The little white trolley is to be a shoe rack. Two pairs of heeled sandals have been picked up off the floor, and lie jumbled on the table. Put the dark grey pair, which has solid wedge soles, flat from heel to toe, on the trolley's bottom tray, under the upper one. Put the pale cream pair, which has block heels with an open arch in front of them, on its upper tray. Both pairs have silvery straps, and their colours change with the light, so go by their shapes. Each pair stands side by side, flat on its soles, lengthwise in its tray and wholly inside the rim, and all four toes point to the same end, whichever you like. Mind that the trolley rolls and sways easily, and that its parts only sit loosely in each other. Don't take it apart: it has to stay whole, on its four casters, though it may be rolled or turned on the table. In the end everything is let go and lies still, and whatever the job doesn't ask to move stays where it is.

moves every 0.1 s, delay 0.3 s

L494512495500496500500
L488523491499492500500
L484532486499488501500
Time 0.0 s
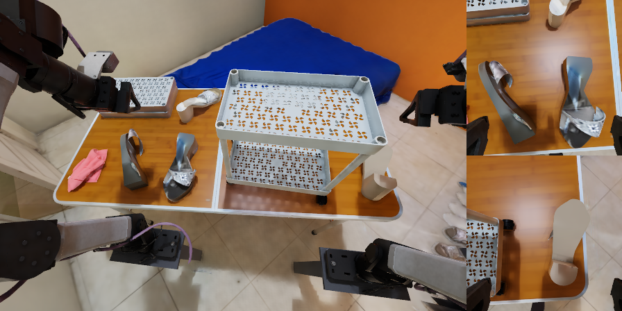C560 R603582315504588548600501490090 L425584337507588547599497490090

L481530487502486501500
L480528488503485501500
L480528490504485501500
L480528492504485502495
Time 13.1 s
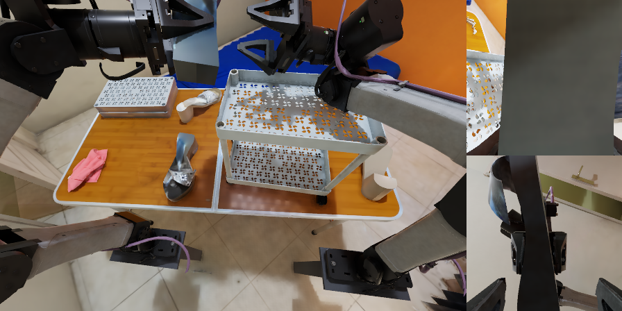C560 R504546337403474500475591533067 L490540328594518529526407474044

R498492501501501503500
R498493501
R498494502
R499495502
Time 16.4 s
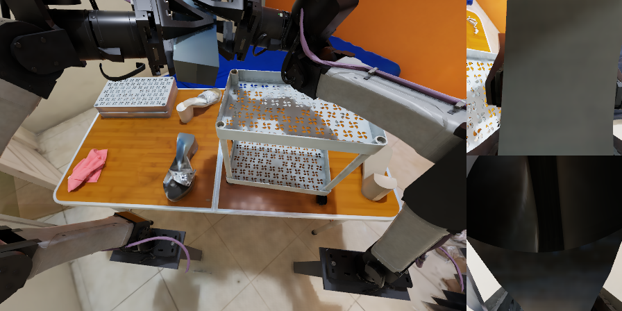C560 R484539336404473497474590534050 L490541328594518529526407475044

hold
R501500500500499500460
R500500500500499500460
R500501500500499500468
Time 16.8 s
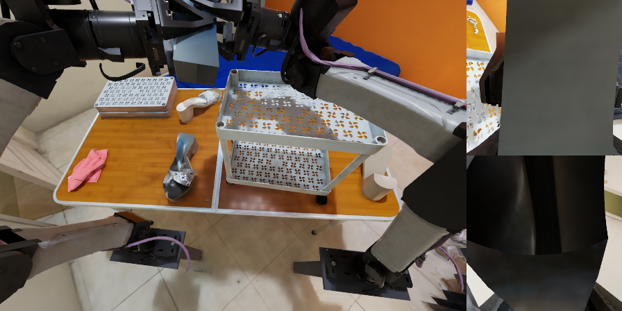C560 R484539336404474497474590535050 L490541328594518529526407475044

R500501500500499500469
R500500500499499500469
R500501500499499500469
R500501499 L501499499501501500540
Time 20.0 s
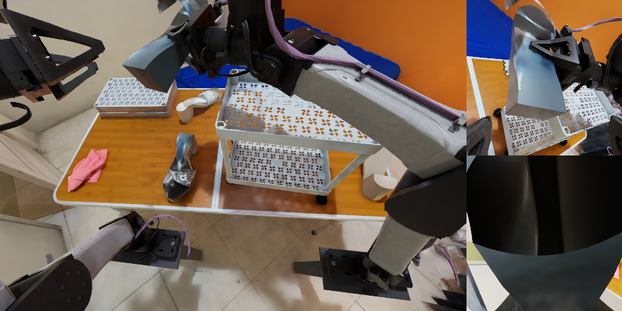C560 R470556346416517552523597505031 L447542316567528569569443456085

R489522508496506493490 L491516504504498510500
R489521507496505494490 L491513505504498509500
R489520507496504495490 L492509505504498508500
R490517505497503496490 L493508505504498507500
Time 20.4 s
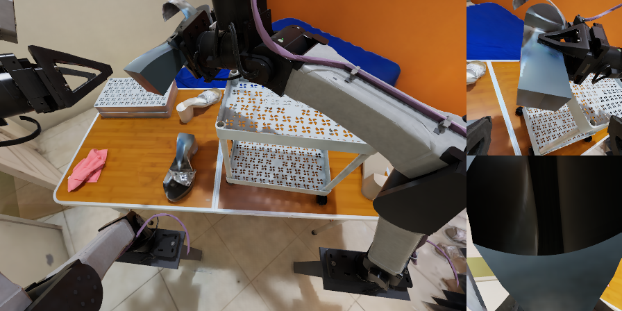C560 R469558348422524558529596500031 L445548317563532571575453454085

R490515505498501498490 L493509505504498507500
R491513504 L493509506503498506500
R490511503 L494506505502498505500
R490512503 L494503505501498503500
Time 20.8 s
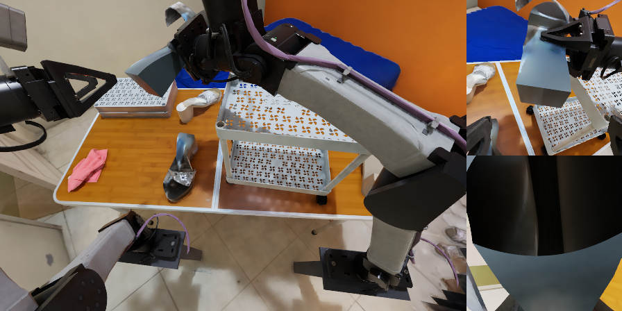C560 R468560348426528561532595497031 L444550317560533573579461452085

R490511503 L495502504
R491510503 L496501503
R493506502 L496502503
R496499500 L497502503
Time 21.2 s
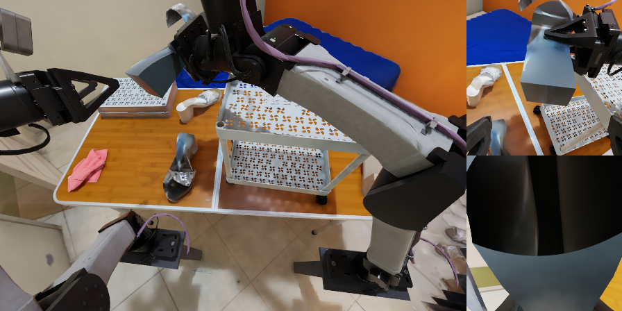C560 R468562349426528561533594496031 L443551317559533574580465452085

R499493499 L497502503
R500491499 L498501502
R500494499
R500496499
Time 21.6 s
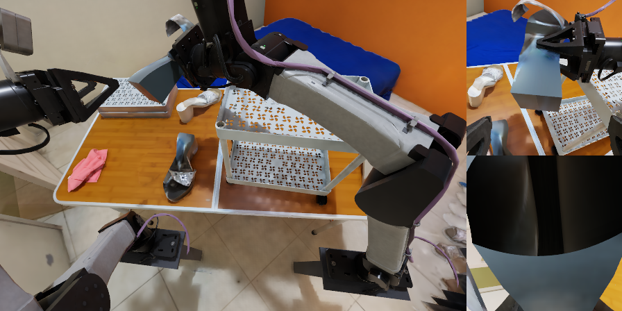C560 R466565349426530560534594495031 L443552318558533574581466452085

R500496499
R500497499
R500497499
R500497499
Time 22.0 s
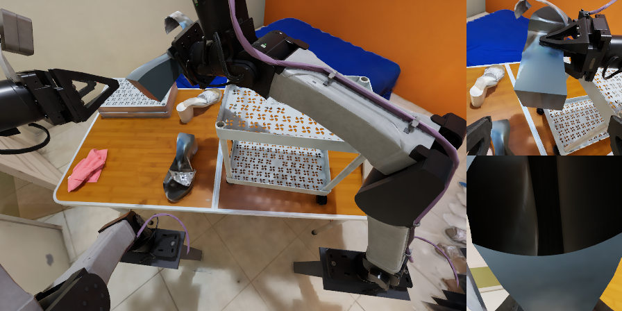C560 R466564349426529560534594495031 L442552318558534575581466453085

R500498499
R500498499
R500498499
hold
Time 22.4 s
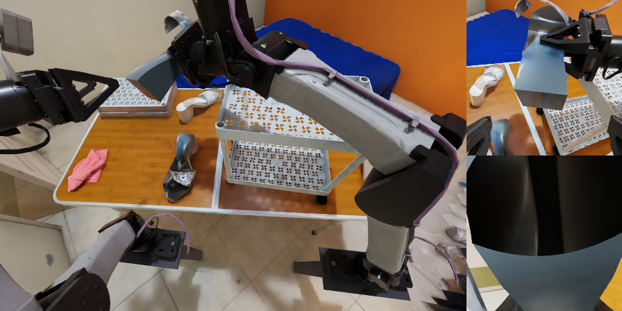C560 R466564349426529560533594496031 L442552318558534574581465453085

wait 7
L506506510500502500500
L513513521501504500500
L517518529501504500493
L513515531502500500493
L508507530504497501495
L505504527504496501500
L504503523503497501500
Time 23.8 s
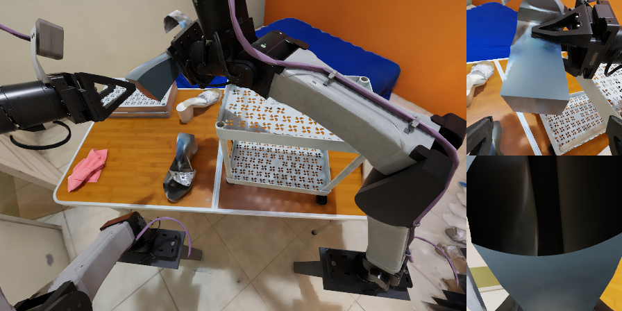C560 R466564349426529560533594496031 L448558324564535569577463448079

L503503519503497501500
L503504515
L503505512501498500493
L504504510501499500493
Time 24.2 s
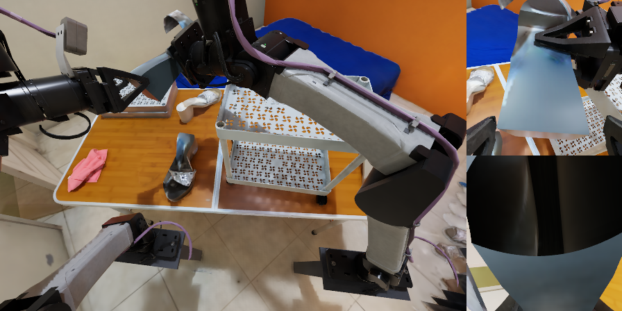C560 R466564349426529560533594496031 L451559330563534570577465448079

L504503510
L505505510
L505505509
L503504507
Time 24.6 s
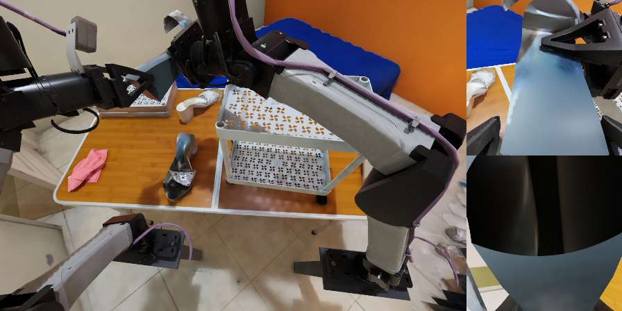C560 R466564349426529560533594496031 L452560333563534570578464448072

L501503505
L500503503
L501503502
L501503502
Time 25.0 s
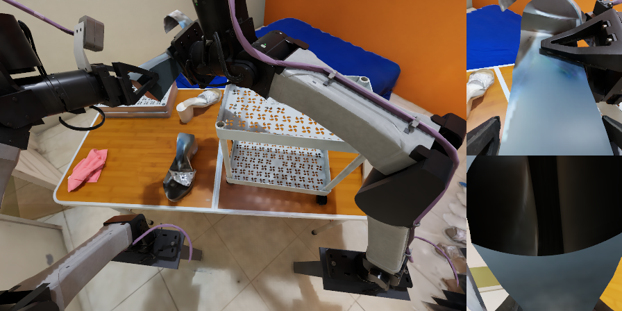C560 R466564349426529560533594496031 L453561335562534570578464448072

L501503501
L501502501
hold
hold
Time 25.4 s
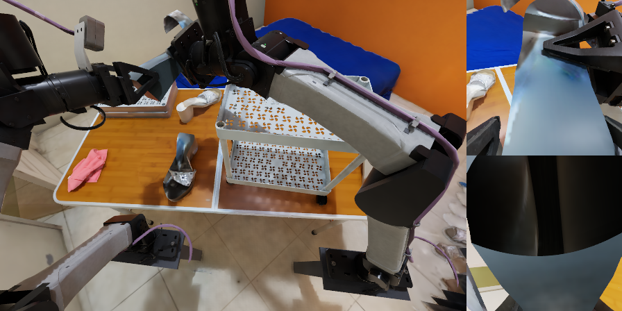C560 R466564349426529560533594496031 L453562335562534571578464449072

hold
hold
hold
L500500499500500500460
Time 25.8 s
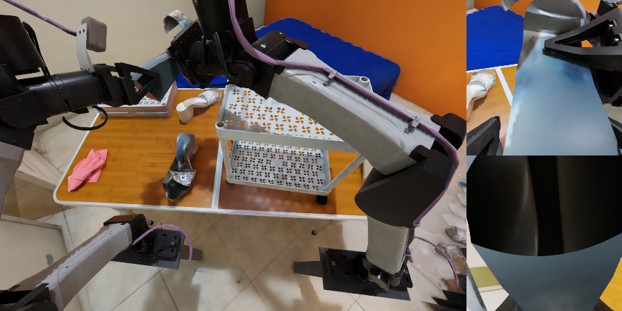C560 R466564349426529560533594496031 L453562336562534571578465449072

L500500499500500500460
L500500499500500500460
L497502502500498501461
L497502502500498501461
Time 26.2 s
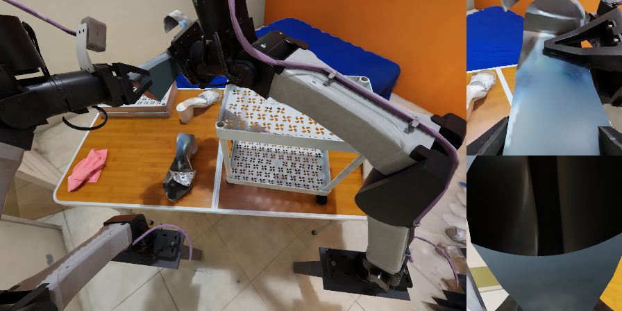C560 R466564349426529561533594496031 L454561335563533570577464447040

L498502502500499501461
R501500501500500500540 L498501502
R501500501500500500540 L498501501
R501500501499500499535 L499501501
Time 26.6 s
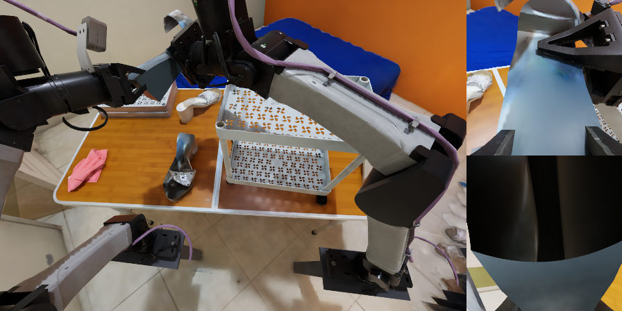C560 R466564349426529561533594496031 L454561335563533570577464447039

R501509500498500497500 L502494499
R501511501497500497500 L502493499503502500490
R500512501498500497500 L501493500503501500490
R500511501498500497500 L502494499
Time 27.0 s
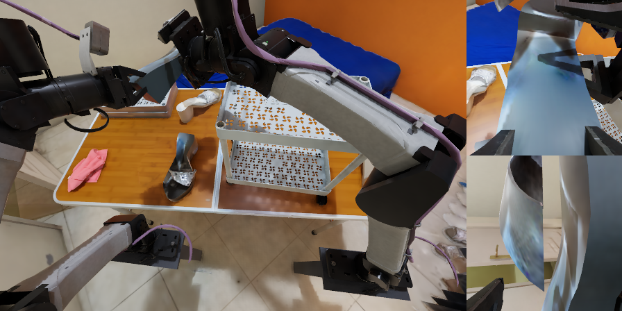C560 R466561349425526561531595498071 L453564335561535571579464450039

R509508493498500497500 L502494499
R518504486498500498500 L501494500
R528500478498500498500 L501494500
R532491475 L501494500
R533488475500500499500 L501494500
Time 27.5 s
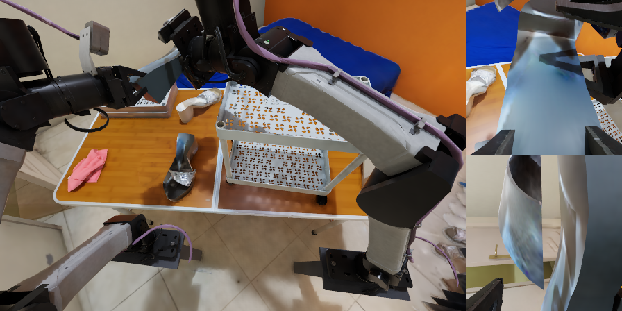C560 R467562347426528560533594496071 L453564335561535571579464450039

R533492478 L501494500
R536503484498502494500 L497506498501503505490
R538513488496503490500 L493517496500505510490
R541521491494504486500 L490530492498508515490
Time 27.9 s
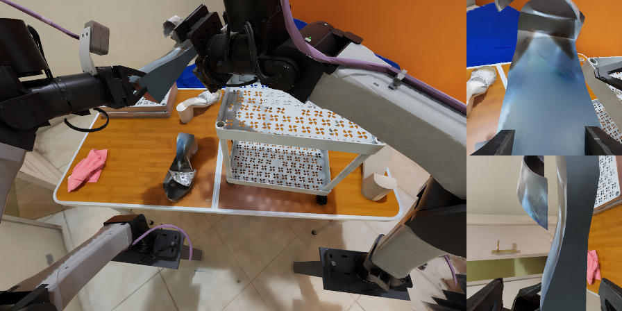C560 R478553338424525560530595498071 L453563335561535571579464450039

R543526493493504484500 L488541489496510518490
R544529494493504483500 L490548485494514519490
R545531494493503483500 L492551481493517519490
R545532494493503483507 L496554478492520517490
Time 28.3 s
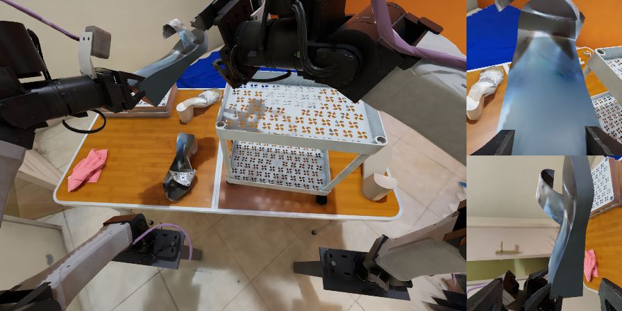C560 R491549333428528563534594497071 L450568335559541570580476446039

R545532495492502483507 L498555474491523516490
R545531495492502484508 L501552472491526513490
R544531494492502484505 L504549471492528510490
R544531493492501485506 L509545471492529506490
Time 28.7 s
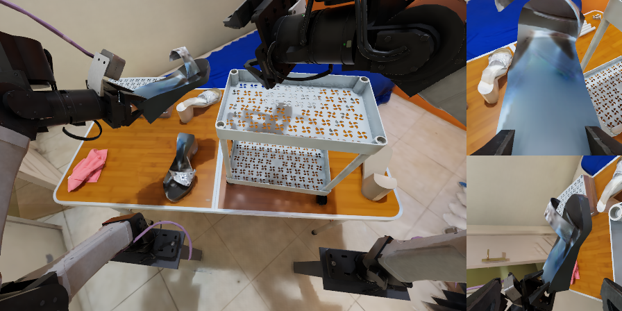C560 R506549332434536566543590493077 L446580332558555561576492435039

R544531492491501485500 L513541472492530503490
R544531492491501485506 L520537476492531499490
R543532492490501485500 L525534480492530497490
R542531491490501485500 L532531485492529494490
